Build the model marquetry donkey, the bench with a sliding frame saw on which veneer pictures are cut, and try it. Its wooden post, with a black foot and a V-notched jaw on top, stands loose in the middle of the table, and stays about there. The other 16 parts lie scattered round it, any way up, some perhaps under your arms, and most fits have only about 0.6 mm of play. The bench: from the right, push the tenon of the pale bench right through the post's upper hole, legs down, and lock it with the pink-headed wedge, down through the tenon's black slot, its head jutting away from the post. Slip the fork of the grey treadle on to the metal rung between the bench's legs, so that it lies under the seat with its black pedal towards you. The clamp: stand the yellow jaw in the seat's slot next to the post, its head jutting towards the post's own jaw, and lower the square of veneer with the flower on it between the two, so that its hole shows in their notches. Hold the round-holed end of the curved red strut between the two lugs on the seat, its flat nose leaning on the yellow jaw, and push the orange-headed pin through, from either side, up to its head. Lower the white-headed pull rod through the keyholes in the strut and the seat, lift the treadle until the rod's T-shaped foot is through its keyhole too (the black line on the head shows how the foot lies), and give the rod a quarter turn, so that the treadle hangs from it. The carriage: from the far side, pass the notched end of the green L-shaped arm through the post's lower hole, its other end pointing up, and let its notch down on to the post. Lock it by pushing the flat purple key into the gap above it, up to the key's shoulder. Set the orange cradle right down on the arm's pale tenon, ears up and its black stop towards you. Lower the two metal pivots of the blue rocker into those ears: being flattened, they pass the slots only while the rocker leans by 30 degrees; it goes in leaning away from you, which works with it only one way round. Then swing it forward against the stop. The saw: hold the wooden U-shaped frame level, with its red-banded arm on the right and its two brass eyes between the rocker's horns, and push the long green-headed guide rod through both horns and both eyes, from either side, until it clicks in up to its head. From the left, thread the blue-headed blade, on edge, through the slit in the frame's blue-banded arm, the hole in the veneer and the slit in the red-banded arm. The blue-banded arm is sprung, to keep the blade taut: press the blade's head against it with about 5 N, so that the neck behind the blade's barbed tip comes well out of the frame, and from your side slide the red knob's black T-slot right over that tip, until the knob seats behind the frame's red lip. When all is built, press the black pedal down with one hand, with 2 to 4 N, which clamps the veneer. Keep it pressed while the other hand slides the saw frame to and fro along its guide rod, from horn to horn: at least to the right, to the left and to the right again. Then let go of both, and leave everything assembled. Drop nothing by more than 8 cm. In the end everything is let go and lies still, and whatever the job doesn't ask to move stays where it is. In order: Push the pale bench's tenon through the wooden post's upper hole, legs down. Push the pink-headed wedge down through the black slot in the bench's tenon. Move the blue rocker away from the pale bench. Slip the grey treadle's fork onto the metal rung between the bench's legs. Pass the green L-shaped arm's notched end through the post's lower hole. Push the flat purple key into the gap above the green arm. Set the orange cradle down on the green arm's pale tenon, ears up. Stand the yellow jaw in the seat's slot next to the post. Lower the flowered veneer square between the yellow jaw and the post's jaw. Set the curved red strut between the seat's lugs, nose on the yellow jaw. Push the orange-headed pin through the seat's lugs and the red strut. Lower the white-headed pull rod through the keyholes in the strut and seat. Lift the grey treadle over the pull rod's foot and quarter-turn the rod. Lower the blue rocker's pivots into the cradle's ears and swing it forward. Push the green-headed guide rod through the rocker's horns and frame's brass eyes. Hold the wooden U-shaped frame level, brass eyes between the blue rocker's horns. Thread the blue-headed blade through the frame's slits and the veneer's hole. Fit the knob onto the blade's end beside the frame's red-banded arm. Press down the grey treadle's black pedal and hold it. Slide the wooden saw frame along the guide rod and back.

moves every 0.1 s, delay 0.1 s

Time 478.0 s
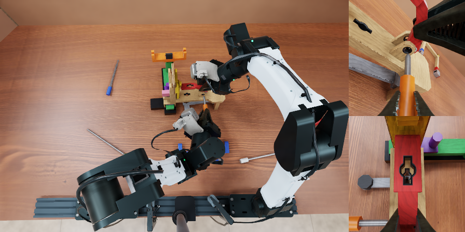C572 R520666329442581495493501600013 L526674313523530593571430505013

R496498502
R497497502
R498496503
R499496503
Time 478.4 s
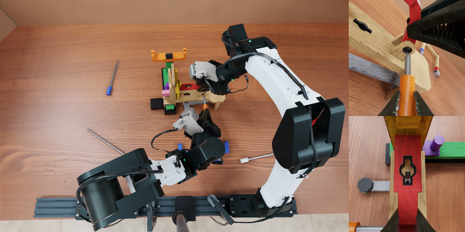C572 R519666329440580494492501600013 L526674313523530593571430505013

R501497503
R501498503
R501498502
R501498502
R501498501
R501499501
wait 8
L499500500
hold
L498501501
L497501501
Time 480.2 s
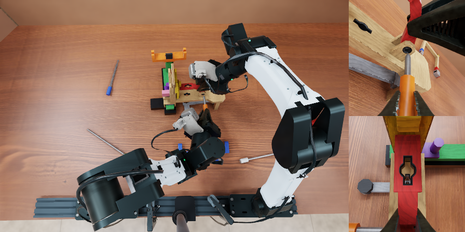C572 R519666329440580494491501600013 L526674313523529593571430505013

L498501501
L498502501
L499502501
L499502502
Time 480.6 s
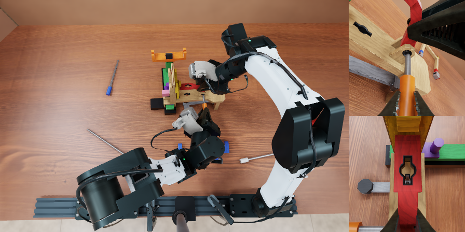C572 R519666329440580494491501600013 L526674314522529593570429506013

L500502502
L500502503
L501502503
L501501503
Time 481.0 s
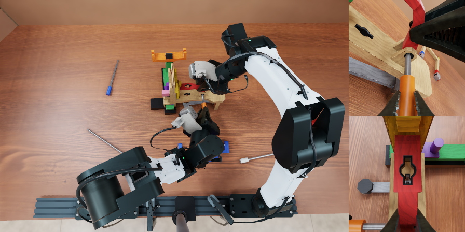C572 R519666329440580494491501600013 L525674315522529593570429506013

L501501503
L501500503
L501500504
L500500504
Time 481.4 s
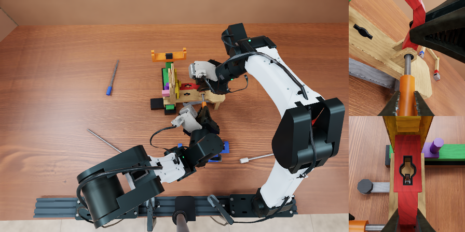C572 R519666329440580494491501600013 L525674315522529593570429506013

L500501504
L500501504
L500501504
L500501504
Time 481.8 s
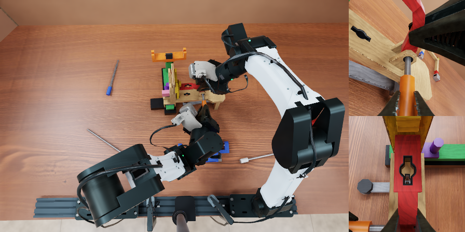C572 R519666329440580494491501600013 L525674317523529593570429506013

L500501504
L500501504
L500501503
L500500502
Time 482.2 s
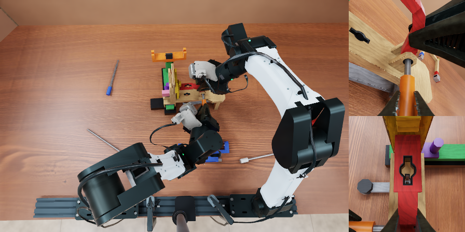C572 R519666329440580494491501600013 L525674317523530593570429506013

L500500502
L500500502
L500500502
hold
hold
